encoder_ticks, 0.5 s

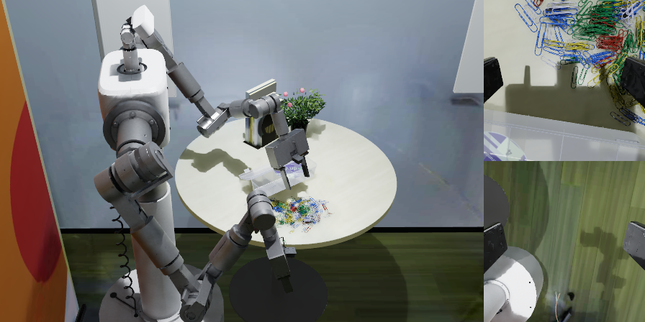R joints 122 -71 -82 -115 22 131 1, 403 -423 84, 28 1 -96, 1 -100 0, 94. L joints -123 -101 144 -91 -17 97 -6, 549 47 85, 26 -28 -92, -82 -57 -6, 94. Camera 114 -1554 1297, 12 82 -56, 99 -14 0
3433,1236,1115,739,2293,3544,2060,94,643,903,3684,1008,1852,3148,1983,94

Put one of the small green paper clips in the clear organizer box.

3428,1236,1117,734,2295,3544,2060,94,608,757,3567,1284,1933,3251,2153,94
